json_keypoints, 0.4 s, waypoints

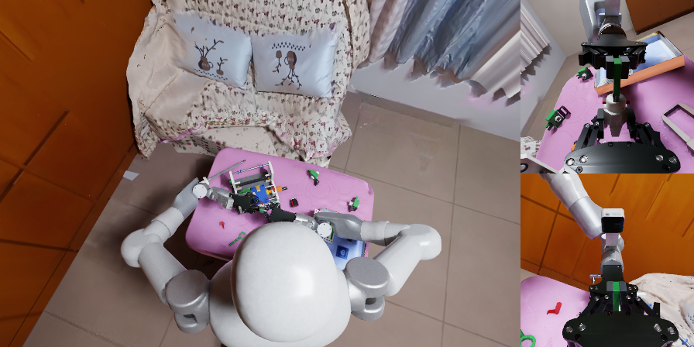R 301 21 235, 32 94 16, 84 -35 41, 7. L 334 35 180, -30 -94 -15, -84 34 -42, 28. Camera 46 33 1262, 37 -1 -93, -7 -100 -2
{"right": {"points": [262.8, -91.6, 216.0, 289.8, 25.4, 229.1, 312.3, 15.9, 240.1]}, "left": {"points": [370.0, 147.8, 198.1, 313.4, 43.1, 169.7, 353.7, 26.9, 189.5]}}

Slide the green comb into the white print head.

{"right": {"points": [266.2, -90.9, 207.4, 296.4, 24.8, 221.6, 313.2, 17.7, 229.8]}, "left": {"points": [370.2, 147.7, 198.2, 325.2, 38.3, 175.6, 342.1, 31.5, 183.9]}}
